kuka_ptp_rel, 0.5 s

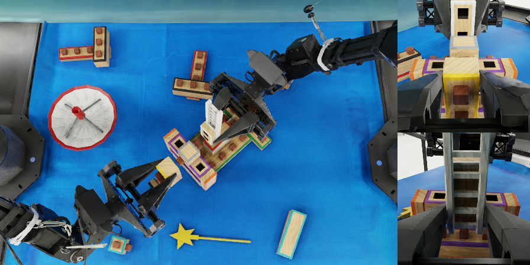R joints -31 27 31 104 82 -150, 34 -15 132, -69 72 -1, 72 69 2, 31. L joints -38 21 42 -80 -85 25, -45 75 138, 66 -75 0, -75 -66 2, 31. Camera -174 -5 791, 30 2 -95, 2 -100 -2

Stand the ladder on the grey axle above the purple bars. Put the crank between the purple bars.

R: PTP_REL {A1 1.41, A2 0.43, A3 -0.74, A4 1.18, A5 -0.83, A6 0.14}
R: GRIP(0.0)
L: GRIP(0.0)
